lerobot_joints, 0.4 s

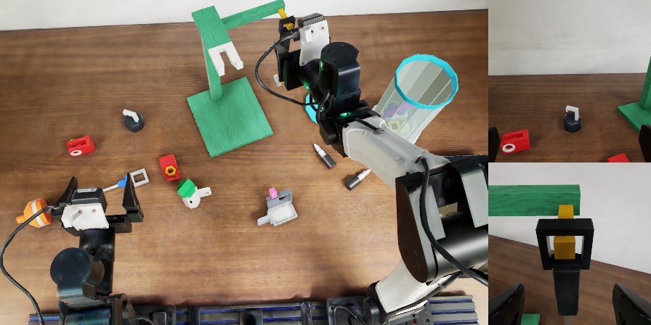R joints 14 101 59 27 -5 -1, 511 -102 224, 91 32 -26, 33 -94 0, 60. L joints 5 0 2 -5 3 2, 242 258 203, 100 4 -6, 4 -100 -2, 94. Camera -1 5 890, 36 0 -93, -4 -100 -1
{"right_j1.pos": 14.1, "right_j2.pos": 101.1, "right_j3.pos": 59.0, "right_j4.pos": 27.0, "right_j5.pos": -5.0, "right_j6.pos": -0.6, "right_grip.pos": 64, "left_j1.pos": 5.1, "left_j2.pos": 0.2, "left_j3.pos": 2.0, "left_j4.pos": -4.5, "left_j5.pos": 3.1, "left_j6.pos": 1.8, "left_grip.pos": 100}

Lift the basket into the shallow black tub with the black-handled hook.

{"right_j1.pos": 14.6, "right_j2.pos": 105.1, "right_j3.pos": 61.9, "right_j4.pos": 28.1, "right_j5.pos": -4.5, "right_j6.pos": -0.5, "right_grip.pos": 64, "left_j1.pos": 5.1, "left_j2.pos": 0.2, "left_j3.pos": 2.0, "left_j4.pos": -4.5, "left_j5.pos": 3.1, "left_j6.pos": 1.8, "left_grip.pos": 100}
